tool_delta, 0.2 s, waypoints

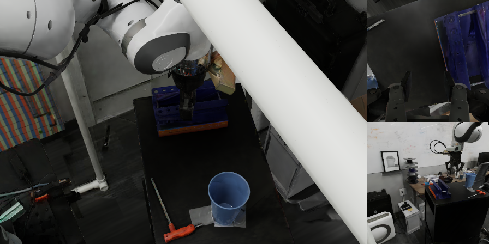R 13 872 639, 1 100 0, 11 0 99, 47. Camera 1035, 0 82 57, 100 0 0

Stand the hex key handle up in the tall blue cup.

R505463477501500517499
